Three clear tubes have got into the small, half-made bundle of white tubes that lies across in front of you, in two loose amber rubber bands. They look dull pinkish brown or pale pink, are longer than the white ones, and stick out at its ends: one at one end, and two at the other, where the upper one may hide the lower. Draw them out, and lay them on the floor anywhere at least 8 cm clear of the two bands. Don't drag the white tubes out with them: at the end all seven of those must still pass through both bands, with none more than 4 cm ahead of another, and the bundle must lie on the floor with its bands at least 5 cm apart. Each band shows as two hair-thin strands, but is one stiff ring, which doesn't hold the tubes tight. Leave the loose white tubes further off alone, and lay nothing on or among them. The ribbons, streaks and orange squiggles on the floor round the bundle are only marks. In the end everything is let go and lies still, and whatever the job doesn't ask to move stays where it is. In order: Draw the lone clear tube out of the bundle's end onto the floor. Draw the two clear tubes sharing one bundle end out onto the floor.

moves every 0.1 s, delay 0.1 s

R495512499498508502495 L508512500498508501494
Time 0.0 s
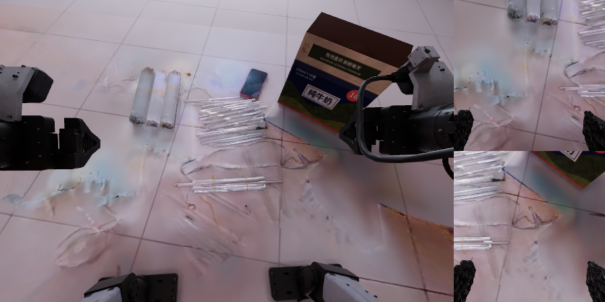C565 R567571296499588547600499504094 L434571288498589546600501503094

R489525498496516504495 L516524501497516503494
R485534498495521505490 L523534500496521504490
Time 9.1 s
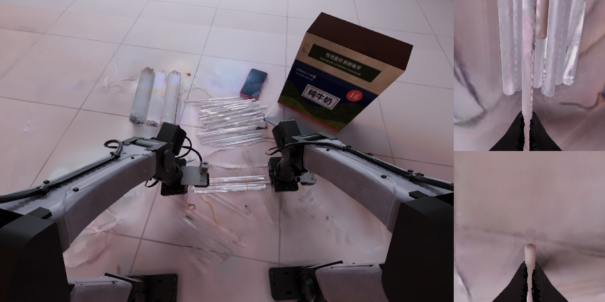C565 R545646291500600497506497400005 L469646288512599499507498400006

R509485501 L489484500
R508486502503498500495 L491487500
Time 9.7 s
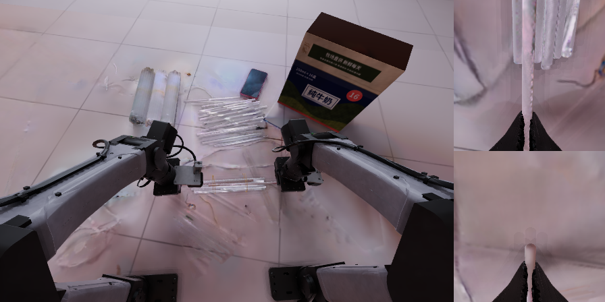C565 R548645291500600497506497400006 L465644288512599499506499400006

R502491499 L498492498
R502491499 L498492498
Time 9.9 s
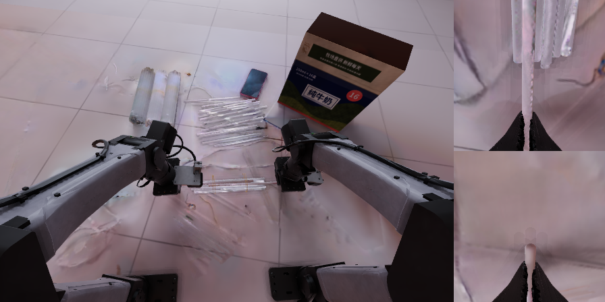C565 R548645291500600497506497400006 L465644288512599499506499400006

R502491499 L498492498
R501492499 L498493498
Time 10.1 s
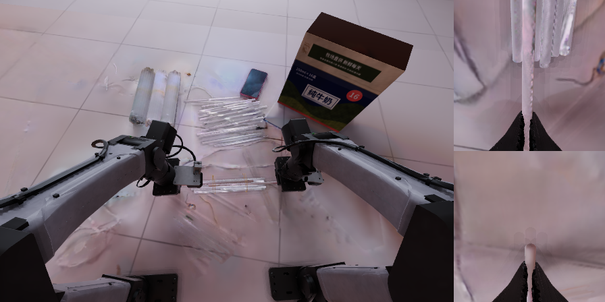C565 R548644292500600498507498400006 L465643288512599500506499400006

R501495498 L499496499
R501499498
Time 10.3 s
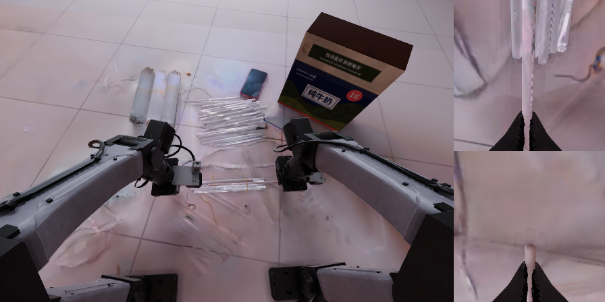C565 R549643292500600499507499400006 L464642288512599500506499400006

hold
hold
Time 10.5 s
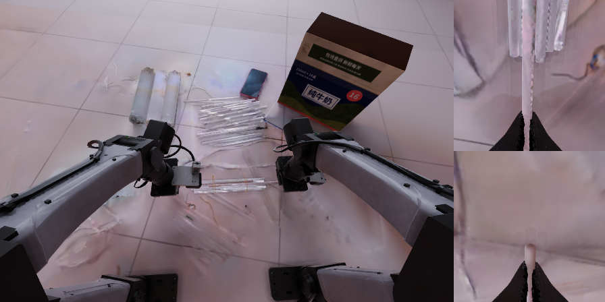C565 R549643291500600499507499400006 L464642287512599499506498400006

L500500502
L500500502
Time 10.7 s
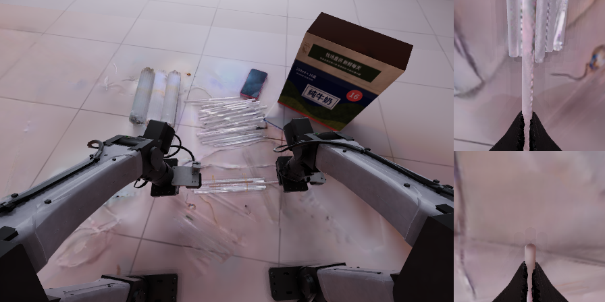C565 R549643291500600498507498400006 L464642287512599499506498400006

L500500502
L500500502
L501500502
L500500502
L500500502
R505500500500499500495 L495500501501502500494
R511500501500497500495 L489500501501503500494
R520500501500497500495 L479500500502503500494
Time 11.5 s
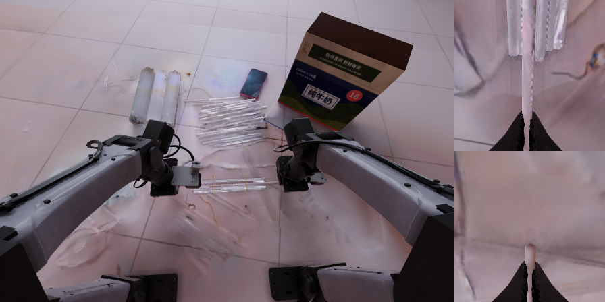C565 R550643291500600498507498400005 L463642288512599499506499400006

R526500501500497500495 L473500498502503501494
R531500501500496500495 L468500496502503501494
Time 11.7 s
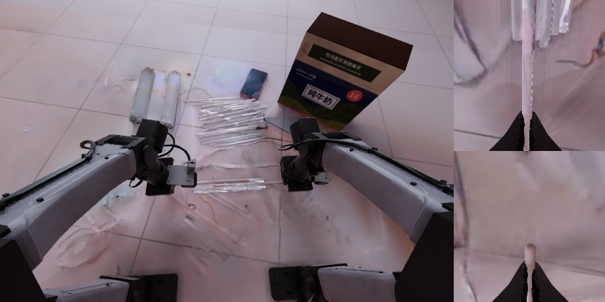C565 R555643292500600498507498400006 L459642288512599501506500400006

R533500501500496500495 L465501494502504501494
R535500502501496500495 L463502493501504501494
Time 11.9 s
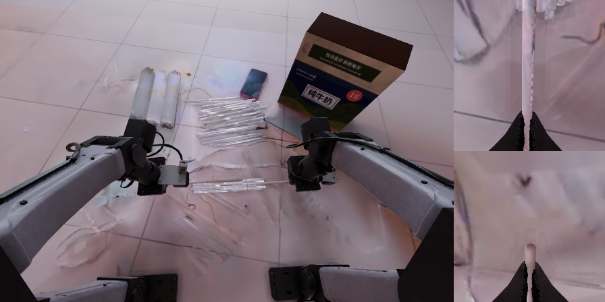C565 R560643292500600498507498400005 L453641288512599502506501400006

R535500503501495500495 L463503492501504501494
R535500504501495500495 L464503492501505501494
